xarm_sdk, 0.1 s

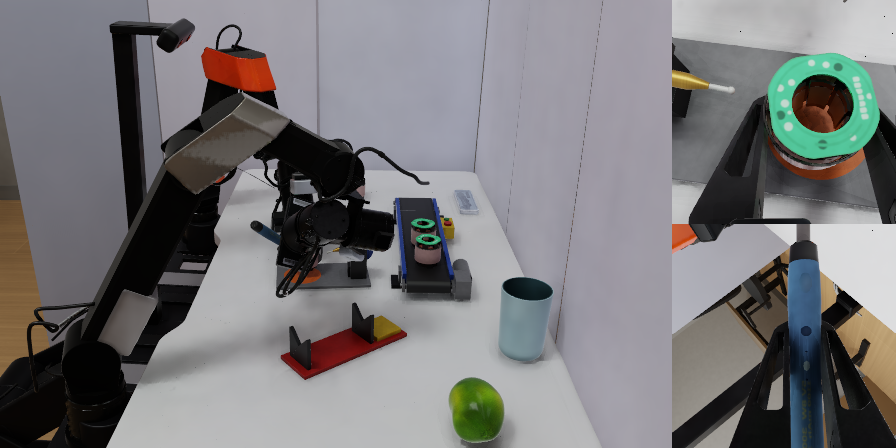R 234 -109 113, -41 74 -53, -14 -62 -77, 15. L 262 -11 41, 17 -78 -60, -97 -22 2, 43. Camera 354 -1099 573, -3 92 -40, 100 4 0
right.set_servo_cartesian([234.4, -108.7, 112.7, -124.6, 20.8, 15.0])
right.set_gripper_position(132)
left.set_servo_cartesian([261.8, -10.5, 40.6, 178.1, -53.3, -75.5])
left.set_gripper_position(392)

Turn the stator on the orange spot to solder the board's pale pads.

right.set_servo_cartesian([236.1, -106.6, 122.5, -123.2, 19.2, 15.0])
right.set_gripper_position(0)
left.set_servo_cartesian([258.0, -13.8, 47.9, 179.5, -54.5, -67.7])
left.set_gripper_position(291)
